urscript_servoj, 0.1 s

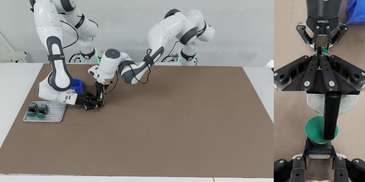R joints -16 20 14 -124 53 117 -142, 496 -259 22, -17 77 -62, 97 24 3, 38. L joints -42 48 -24 -69 12 135 20, 502 -255 93, 9 -37 -92, -97 -24 0, 0. Camera 1034 -24 881, -60 1 -80, 0 100 1
servoj([-0.2808, 0.3542, 0.2440, -2.1664, 0.9293, 2.0373, -2.4847]) # right
rq_move(143) # right
servoj([-0.7254, 0.8297, -0.4273, -1.2123, 0.2039, 2.3630, 0.3490]) # left
rq_move(255) # left

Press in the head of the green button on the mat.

servoj([-0.2791, 0.3572, 0.2406, -2.1627, 0.9225, 2.0346, -2.4760]) # right
rq_move(27) # right
servoj([-0.5987, 0.6525, -0.4759, -1.4375, 0.1536, 2.3855, 0.4015]) # left
